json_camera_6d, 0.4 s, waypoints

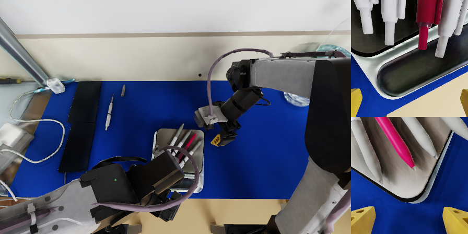R 105 46 580, -51 62 60, -40 -79 47, 66. L -51 196 495, 17 33 93, 87 40 -30, 94. Camera 555, 0 -48 -88
{"right": {"position": [0.105, 0.046, 0.580], "rotation": [-0.763, 0.008, -0.646, -0.402, -0.788, 0.466], "gripper": 0.066}, "left": {"position": [-0.051, 0.196, 0.495], "rotation": [0.470, -0.855, 0.217, 0.866, 0.399, -0.302], "gripper": 0.094}}

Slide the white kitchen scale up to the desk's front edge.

{"right": {"position": [0.115, 0.004, 0.525], "rotation": [-0.760, 0.019, -0.650, -0.408, -0.793, 0.453], "gripper": 0.092}, "left": {"position": [-0.065, 0.168, 0.432], "rotation": [0.466, -0.861, 0.205, 0.865, 0.395, -0.308], "gripper": 0.094}}
